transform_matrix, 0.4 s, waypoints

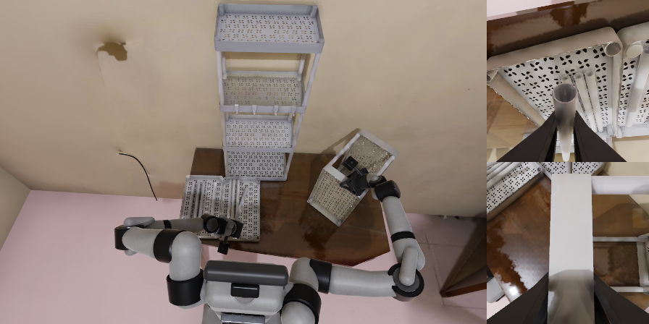R 469 -379 313, 36 45 -82, 77 -64 0, 34. L 317 72 106, 35 -9 -93, 24 97 0, 15. Camera -133 -1 1373, 53 4 -85, 8 -100 1
right matrix: 0.522 0.771 0.363 0.469 0.629 -0.636 0.447 -0.379 0.576 -0.005 -0.818 0.313; gripper: 0.034
left matrix: -0.904 0.240 0.353 0.317 0.224 0.971 -0.086 0.072 -0.364 0.002 -0.932 0.106; gripper: 0.015

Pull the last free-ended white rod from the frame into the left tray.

right matrix: 0.524 0.774 0.356 0.469 0.629 -0.633 0.451 -0.378 0.574 -0.012 -0.819 0.313; gripper: 0.000
left matrix: -0.928 0.024 0.371 0.349 0.025 1.000 -0.004 0.184 -0.371 0.006 -0.929 0.106; gripper: 0.000
